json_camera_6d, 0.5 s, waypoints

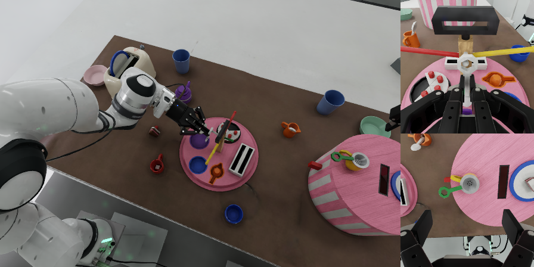R 491 6 517, 0 39 92, 90 41 -17, 88. L 25 -4 804, 80 58 17, -48 79 -39, 10. Camera 859, -1 -43 -90
{"right": {"position": [0.491, 0.006, 0.517], "rotation": [0.440, -0.826, 0.353, 0.898, 0.407, -0.168], "gripper": 0.088}, "left": {"position": [0.025, -0.004, 0.804], "rotation": [0.356, -0.227, -0.906, -0.484, 0.785, -0.387], "gripper": 0.010}}

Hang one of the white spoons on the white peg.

{"right": {"position": [0.491, 0.006, 0.517], "rotation": [0.440, -0.826, 0.353, 0.898, 0.407, -0.168], "gripper": 0.088}, "left": {"position": [0.043, 0.004, 0.806], "rotation": [0.364, -0.218, -0.905, -0.480, 0.789, -0.383], "gripper": 0.000}}
